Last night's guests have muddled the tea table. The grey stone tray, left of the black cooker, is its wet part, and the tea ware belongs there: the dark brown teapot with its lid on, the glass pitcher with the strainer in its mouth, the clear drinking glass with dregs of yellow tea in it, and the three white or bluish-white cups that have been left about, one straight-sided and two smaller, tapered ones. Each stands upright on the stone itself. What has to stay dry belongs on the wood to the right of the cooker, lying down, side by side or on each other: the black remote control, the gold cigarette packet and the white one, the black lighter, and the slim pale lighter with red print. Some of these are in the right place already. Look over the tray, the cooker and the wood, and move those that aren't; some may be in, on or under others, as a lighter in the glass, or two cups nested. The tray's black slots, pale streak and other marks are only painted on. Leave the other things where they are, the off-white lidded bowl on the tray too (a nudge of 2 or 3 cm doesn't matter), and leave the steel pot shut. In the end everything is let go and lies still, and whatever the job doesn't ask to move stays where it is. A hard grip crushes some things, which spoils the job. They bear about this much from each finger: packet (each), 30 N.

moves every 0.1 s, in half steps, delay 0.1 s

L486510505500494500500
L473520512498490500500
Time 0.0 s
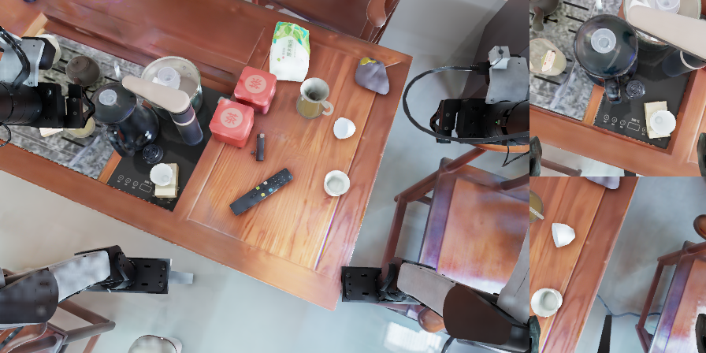C571 R590626321502589546600498498098 L415628327503588547600499495098

L451534521498482500500
L436542530498478500500
L440540530498480500500
L438540534500480502500
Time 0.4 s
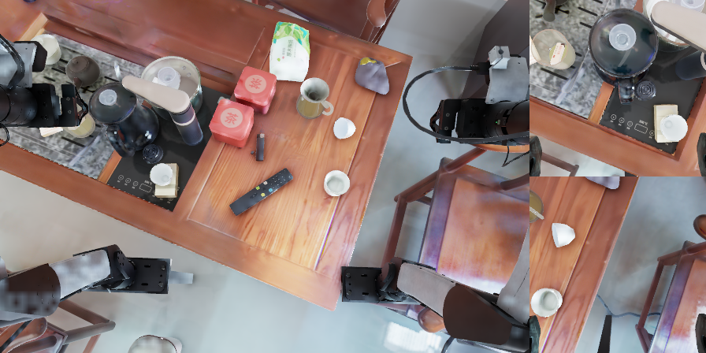C571 R590626321502589546600498498098 L408633329500590544600498504098

L436540536500480502500
L434542536500480502500
L430546539498480502500
L430548539498480500500
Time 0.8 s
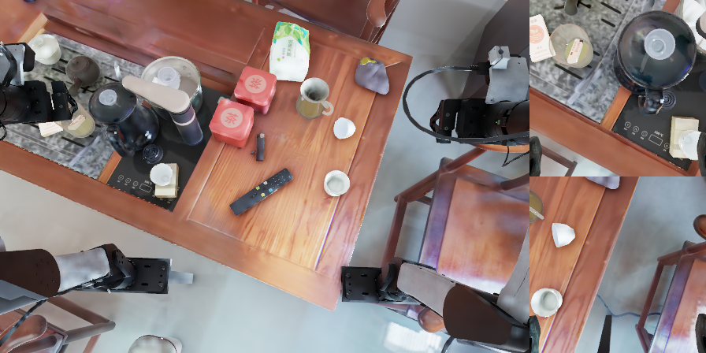C571 R590626321502589546600498498098 L399639333495590543599499513098

L432544537498482500500
L430546535496482500491
L430548535496482500491
L432546533494482500494
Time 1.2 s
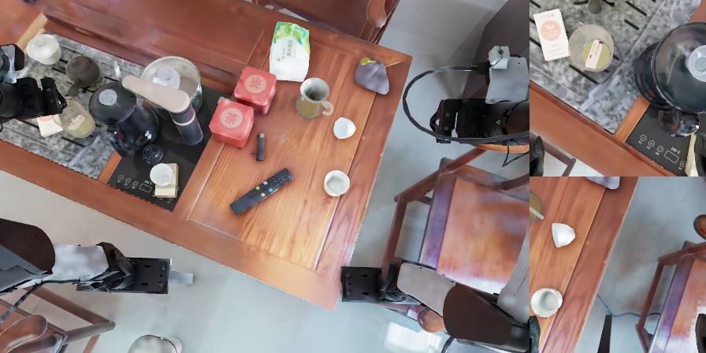C571 R590626321502589546600498498098 L388648338492592539597499523092

L430546535494482498493
L428542537494484498493
L430534537494484500500
L428534537494486500494
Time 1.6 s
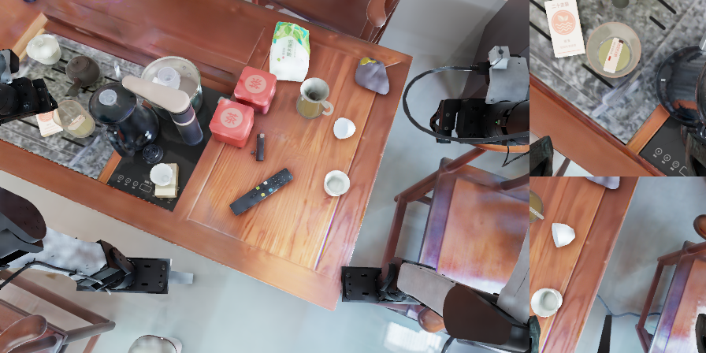C571 R590626321502589546600498498098 L378658343491594532595499530083

L430536537492486499494
L432536535492486499500
L432542533490486497493
L436546528490486497494
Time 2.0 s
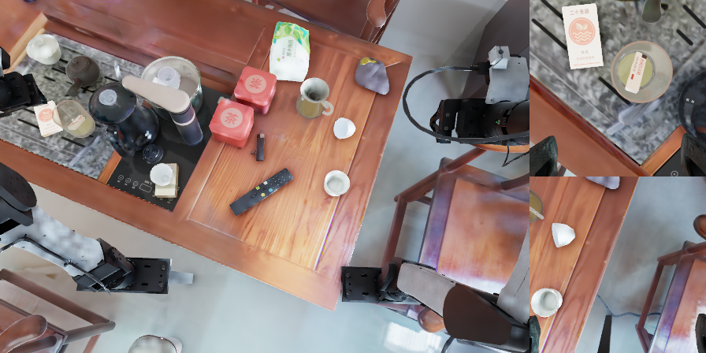C571 R590626321502589546600498498098 L368665349490596527593499536076

L440544526488488497500
L441550524486488495500
L443554524485490493500
L447554520485490493500
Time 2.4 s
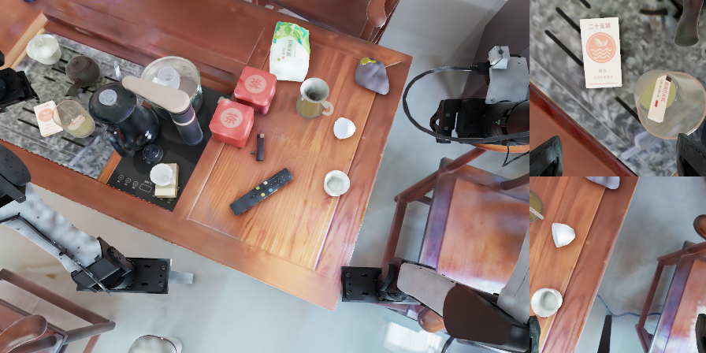C571 R590626321502589546600498498098 L357673355490597523592500540072

L453560517485490493500
L457564519485492493500
L463560518487492493500
L475566520487494493500
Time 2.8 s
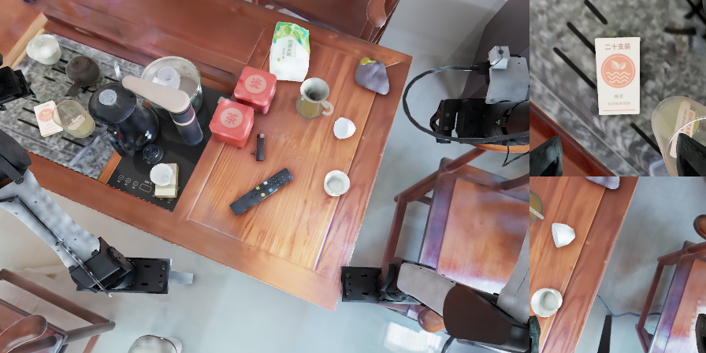C571 R590626321502589546600498498098 L349682362491598519591500542072

L485564513487496493500
L495554508490498495500
L502548504492498495500
L508540501494500496500
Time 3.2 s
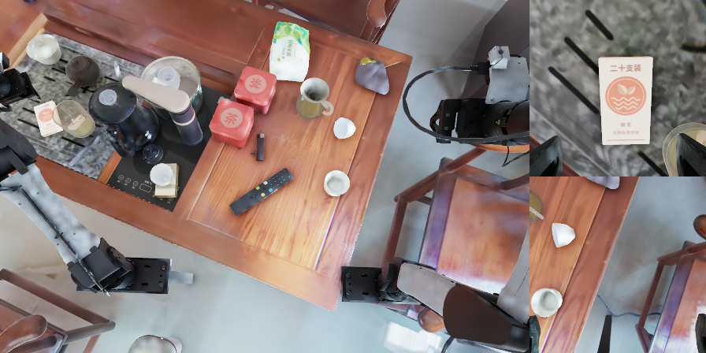C571 R590626321502589546600498498098 L345690366492598516590500543072

L506536504496500496500
L504532504
L508538501494498496500
L508540499494498496500
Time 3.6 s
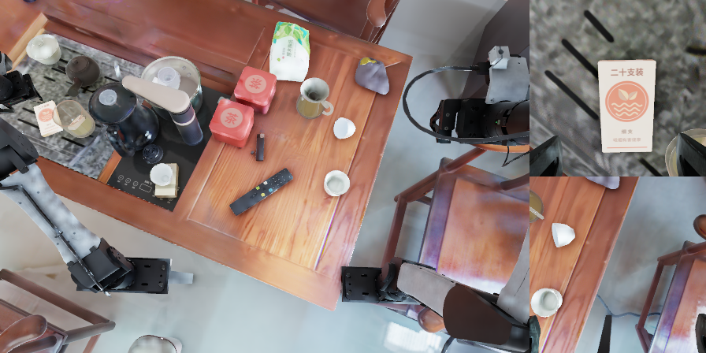C571 R590626321502589546600498498098 L345693366493598516590500543072

L508538501494500496500
L510538499494500496500
L510540497494500496500
L508540497494498496500
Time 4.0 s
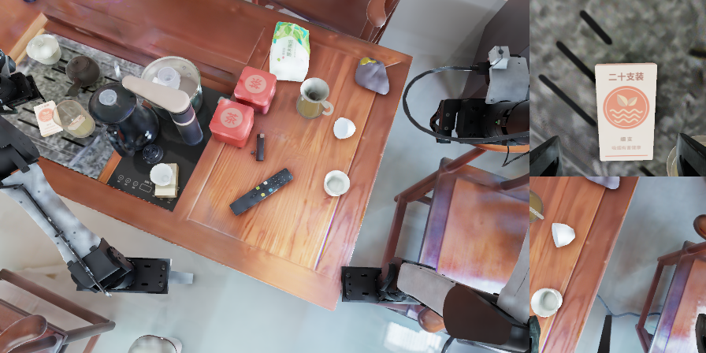C571 R590626321502589546600498498098 L345696367493599516590500543072

L508536497494498496500
L508530497494498496500
L508526495494498496500
L510524495494498496500
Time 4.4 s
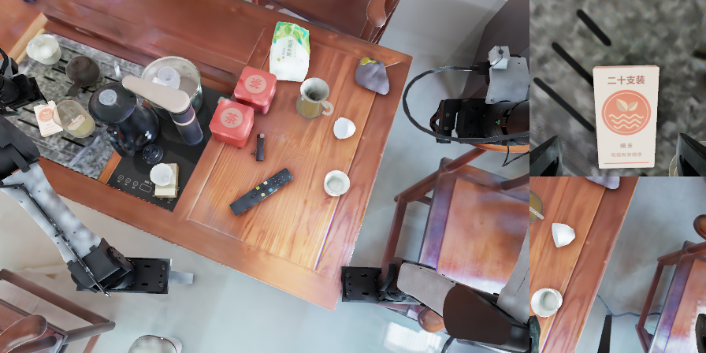C571 R590626321502589546600498498098 L345698367493599515590500543072

L510522495494498496500
L510522495494498496500
L508520495
L506514496
L502504496
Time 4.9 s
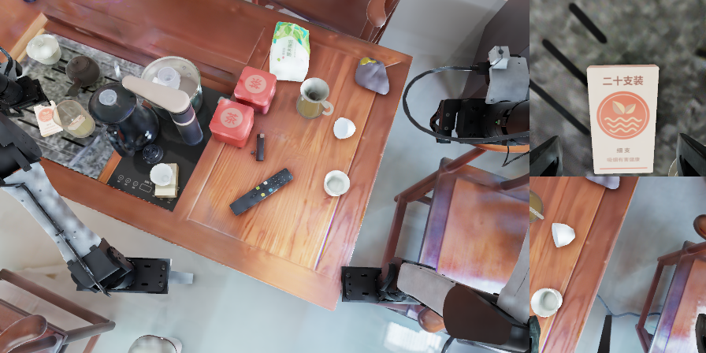C571 R590626321502589546600498498098 L346701367494599514590500543072

L502496496
L502496496
L500496498
L500496498
L500496500
L500496500
L500496500
L498496500
L498496500
L500510504
L503526510
L503544512
L503562514
L501566512
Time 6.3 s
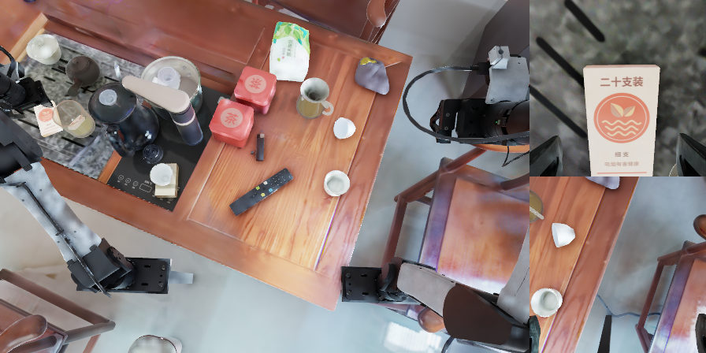C571 R590626321502589546600498498098 L346703367494599513590500543072

L499562510
L499546508
L497534508
L498524506502500502495
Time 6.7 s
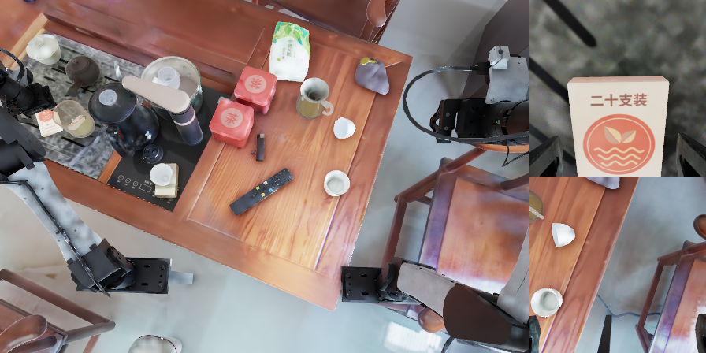C571 R590626321502589546600498498098 L347710368495599512590499543072

L500522504502500502495
L500520504500500500494
L498512506500500500494
L499506508502500502494
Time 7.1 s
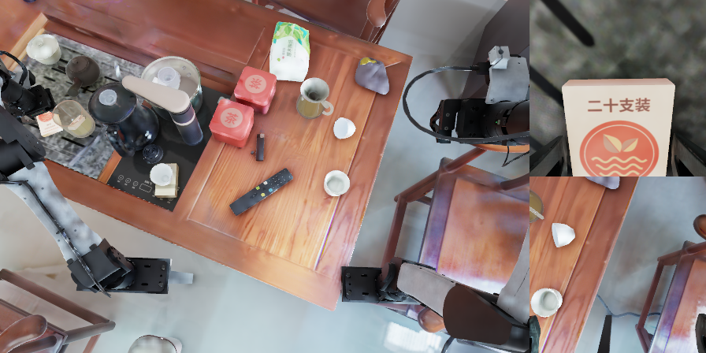C571 R590626321502589546600498498098 L347712368495599512590499543065

L498508506502500502494
L500508504500500500494
L500508502500500500494
L500508500500500500494
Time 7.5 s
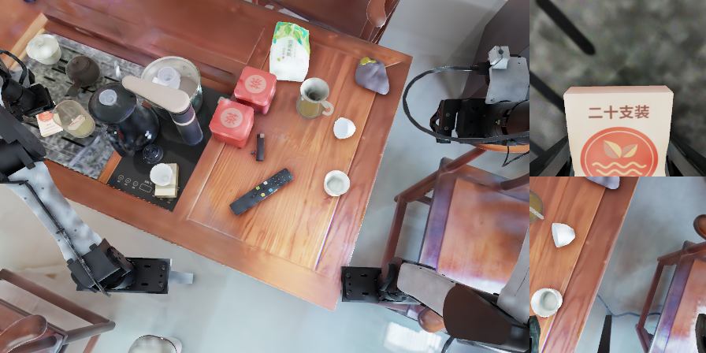C571 R590626321502589546600498498098 L346712369494599513590500543056

L500504500500500500494
L500502500500500500495
L500502500500500500495
L500492500500500500507
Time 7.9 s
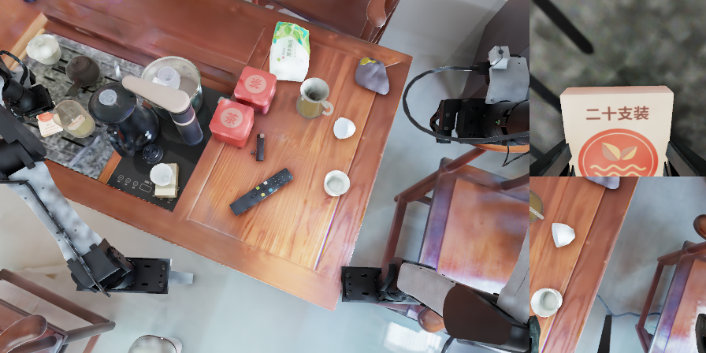C571 R590626321502589546600498498098 L346712369494599513590500543055

L500480500
L500458500
L500436500
L487420489500496500500
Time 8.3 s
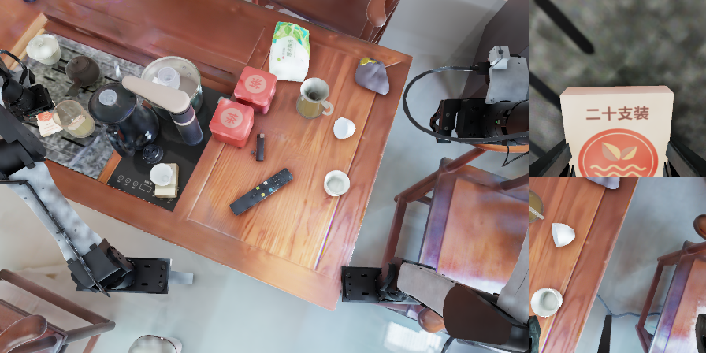C571 R590626321502589546600498498098 L346711369494599513590500543055

L480418471500492500500
L475432454498488498500
L474438446498486498500
L471430450500486500500
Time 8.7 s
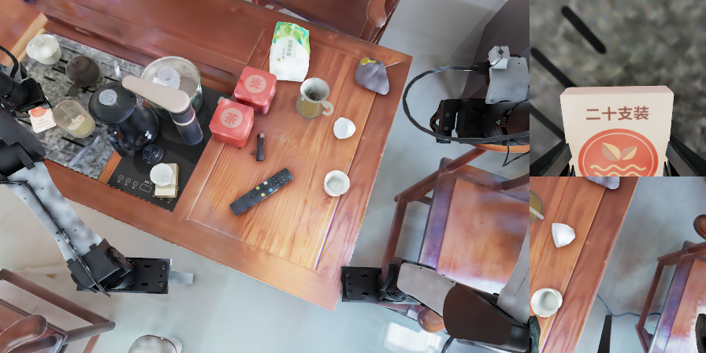C571 R590626321502589546600498498098 L345706368494599512589500545055

L473426458504488502500
L480430471504490504500
L488436477504492504500
L491442479504494504500
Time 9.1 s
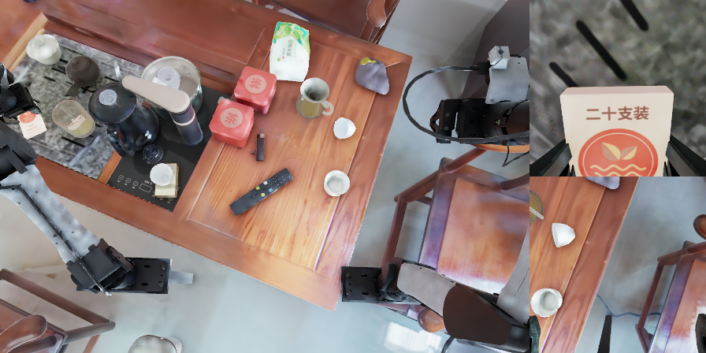C571 R590626321502589546600498498098 L341702362494599511586499550055

L490444475504494504500
L486442475504494504500
L482438475506492504500
L483440481506494506500
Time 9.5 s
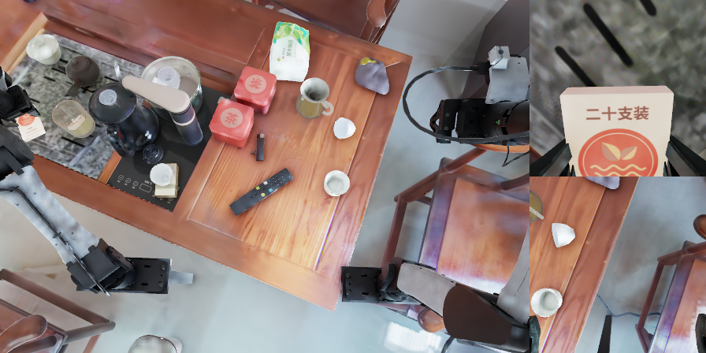C571 R590626321502589546600498498098 L341702360495599510585499552055

L487444485506494504500
L491446491506496504500
L493448492506498504500
L493450492504498506500
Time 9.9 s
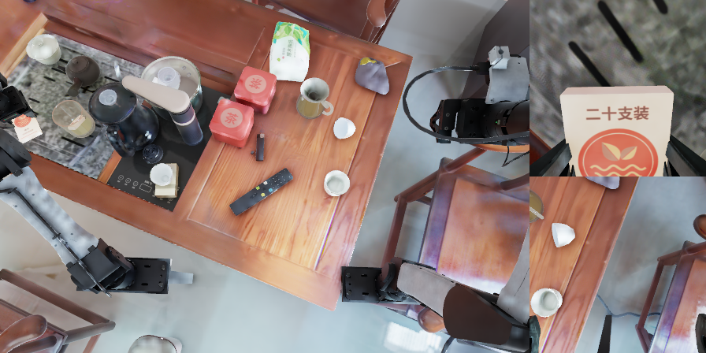C571 R590626321502589546600498498098 L340701358495599510584499553055

L493450492504498506500
L494454494504498504500
L494468494
L498488494
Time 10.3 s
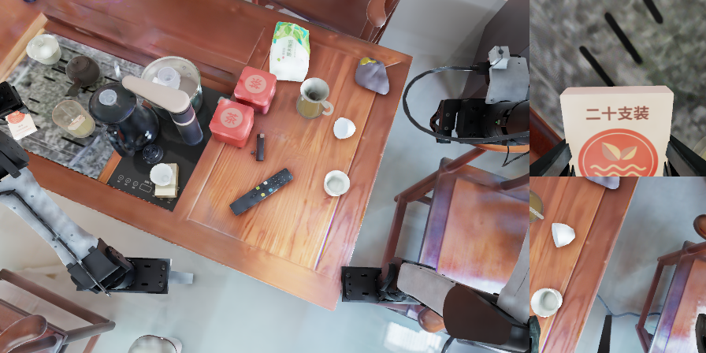C571 R590626321502589546600498498098 L339695358492599513584500554055

hold
hold
L498502506
L498502506
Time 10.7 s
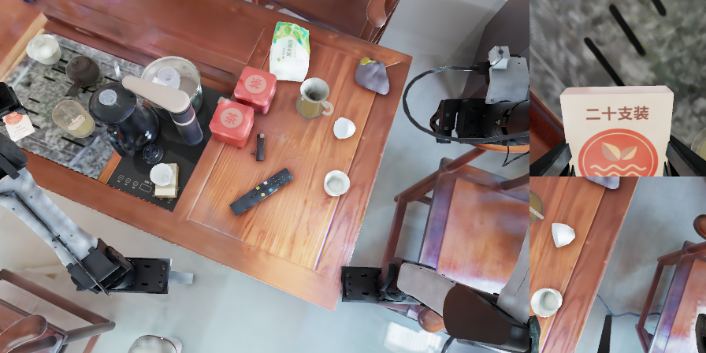C571 R590626321502589546600498498098 L339694357493599512584500554055

L500506504
L502508502
L502510502
L502510502
L502510500
L500508500
L495500482500496500500
L492492466500492500500
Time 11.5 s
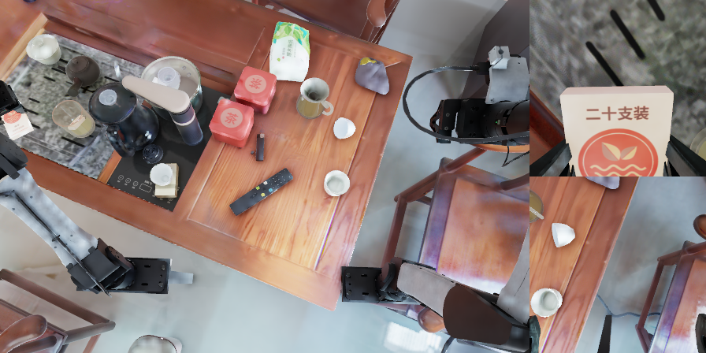C571 R590626321502589546600498498098 L339693357492599512584500554055

L498478444500488500500
L499446430504482504500
L498426438509484507500
L515418449511486511500
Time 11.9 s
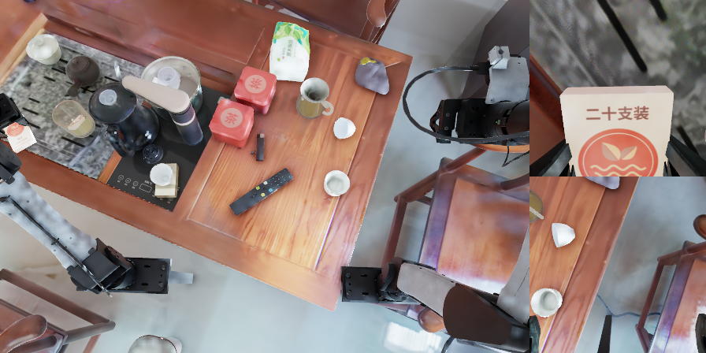C571 R590626321502589546600498498098 L341694348496600508581499559055

L533428456511490509500
L549442455506492506500
L555446460504494506500
L562448468506496506500
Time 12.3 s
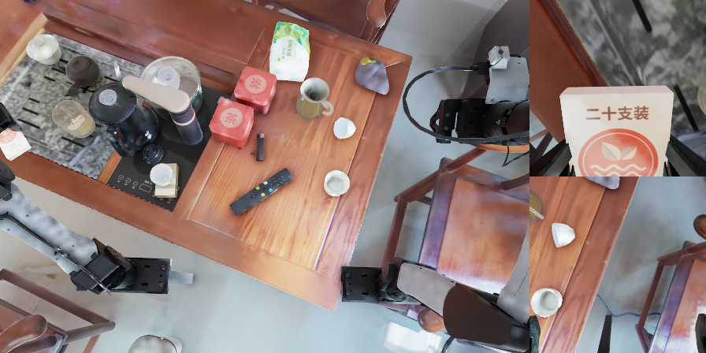C571 R590626321502589546600498498098 L346685339493599510577499564055

L568450471504498506500
L576452475504500506500
L577454477504500506500
L578460475504500504500
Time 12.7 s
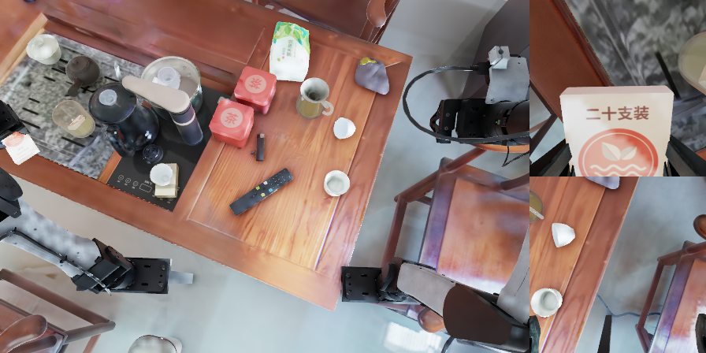C571 R590626321502589546600498498098 L357678334491599511577499564055

L579462477
L580464475502500504500
L582466474500502502500
L586468470500504502500
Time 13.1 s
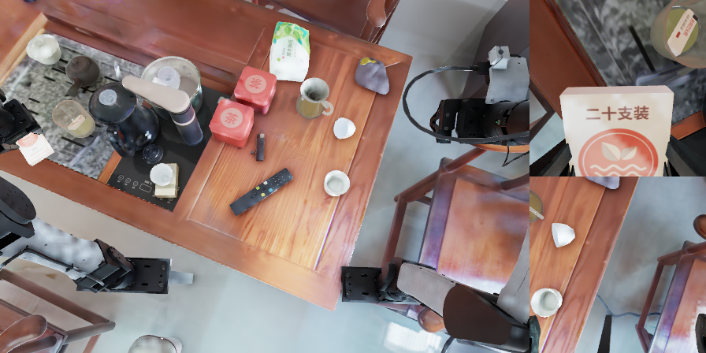C571 R590626321502589546600498498098 L370672332490598514578499562055

L586470468498506502500
L586474466498506500500
L586476468496508500500
L586480468496510500500
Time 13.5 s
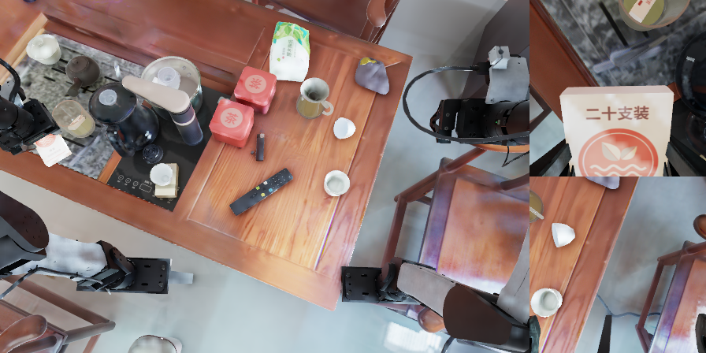C571 R590626321502589546600498498098 L383667330490598516581499558055

L586482468496512500500
L586484466496514500500
L586484466496516500500
L584488466494516500500
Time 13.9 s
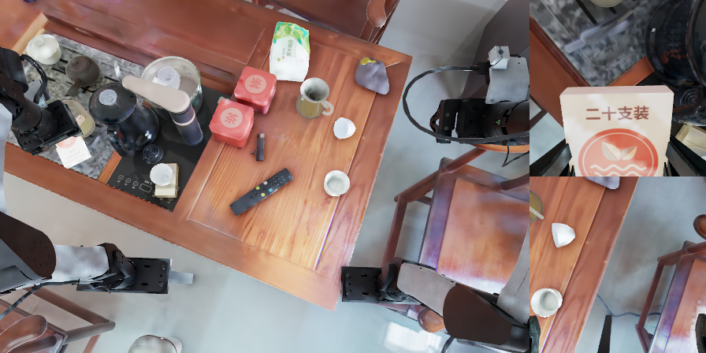C571 R590626321502589546600498498098 L397663328491598517586499550055

L584492466494520500500
L584496464494522500500
L582498464494524500500
L582502464494526502500
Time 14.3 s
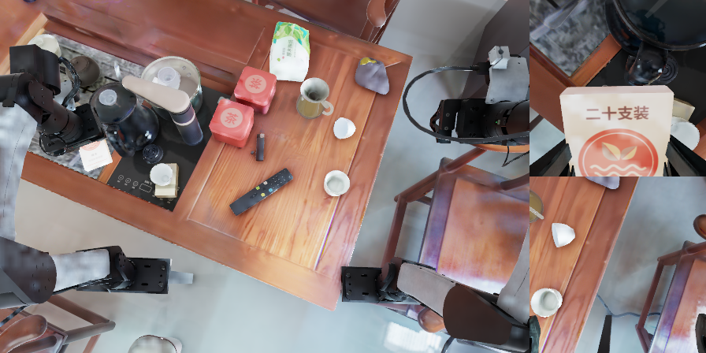C571 R590626321502589546600498498098 L412661325494598518593499538055

L580506467496528502500
L578510467496528502500
L576518469496528502500
L574524471496528502500
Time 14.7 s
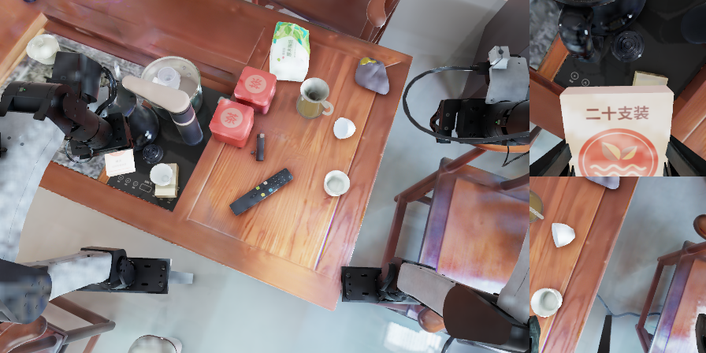C571 R590626321502589546600498498098 L427661322497598518598499521055

L570528473496528502500
L569534479500528502500
L569540485502528502500
L567546487502526502500
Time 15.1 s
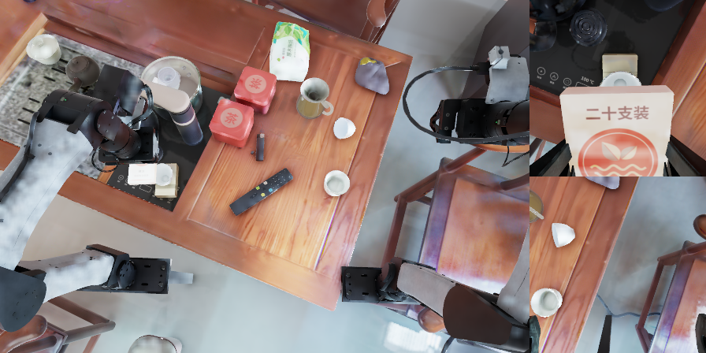C571 R590626321502589546600498498098 L438665318500599515600500505055

L566552492502526502500
L566558496502526502500
L564560496502526502500
L566560498502526500500
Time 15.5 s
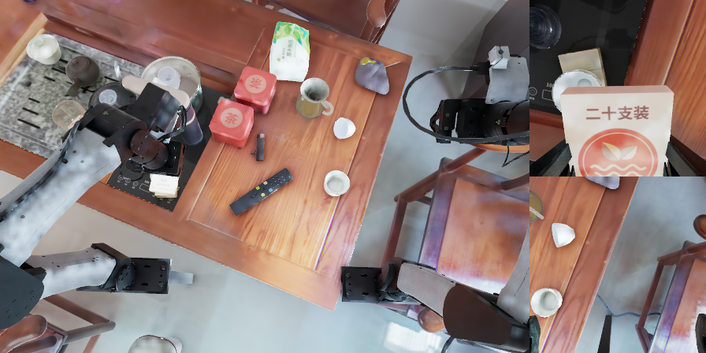C571 R590626321502589546600498498098 L451673315502599514599500486055

L568558497504526500500
L568560497504524500500
L566562498504524500500
L564564500502522500500
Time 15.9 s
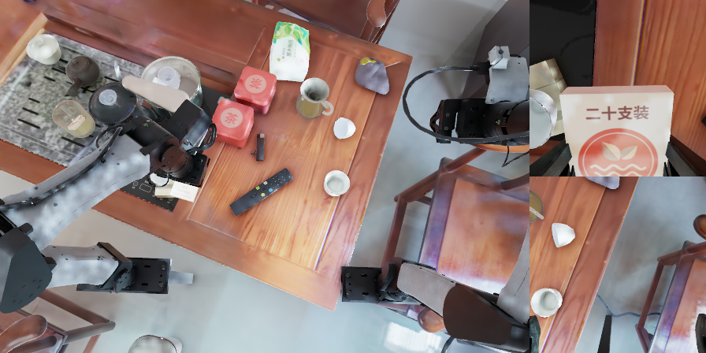C571 R590626321502589546600498498098 L463682313504599513596500471055

L550554501502516500500
L540552501504514498500
L532548500504510498500
L522540499502508500500
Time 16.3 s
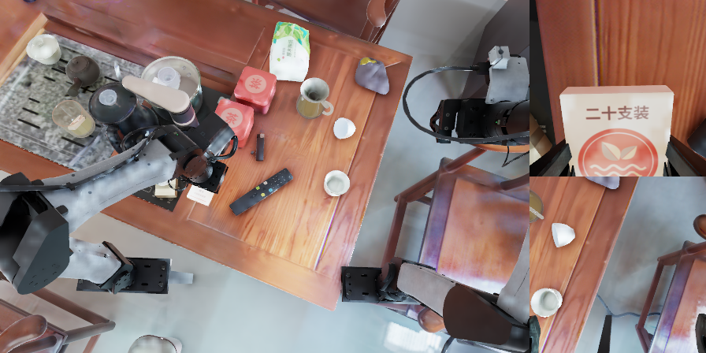C571 R590626321502589546600498498098 L471690313505599513593500463055

L518540499502508500500
L510538497
L506532496
L502530496
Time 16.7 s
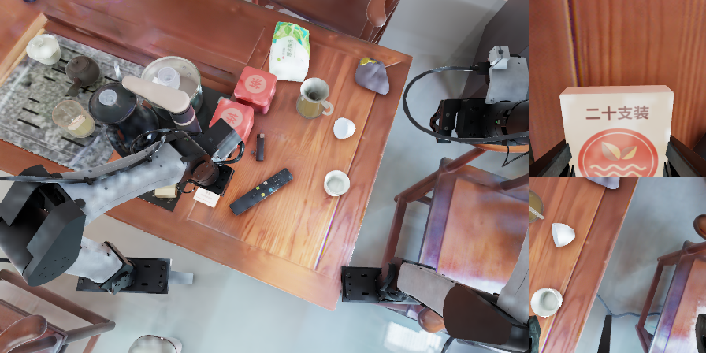C571 R590626321502589546600498498098 L474695313506599513592500461055

L500528496
L498526496
L496526494
L496526494
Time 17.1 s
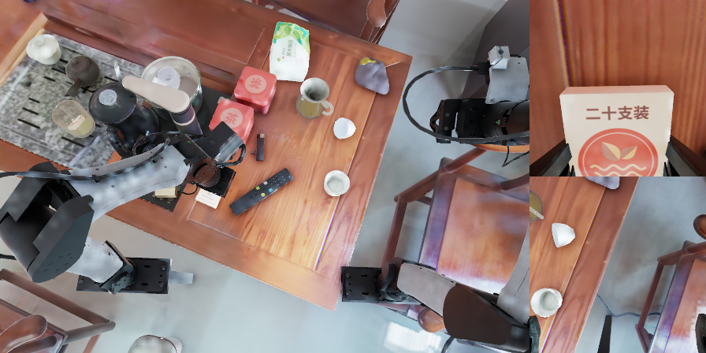C571 R590626321502589546600498498098 L474698314507599514592499460055

L495524492
L495524492
L496522494
L495520492
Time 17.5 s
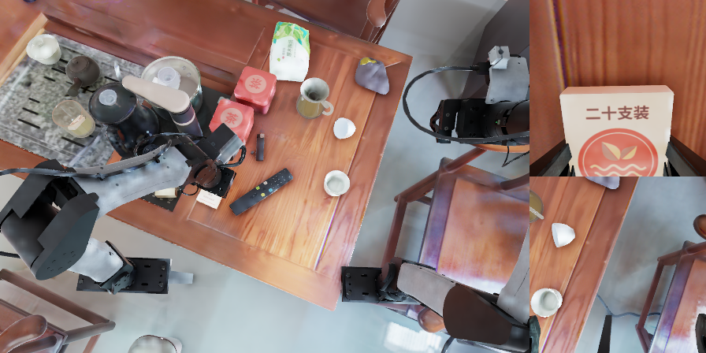C571 R590626321502589546600498498098 L474700314507599514592499460055

L495518492
L493514492
L493514492498502504525
L493514490498502504525
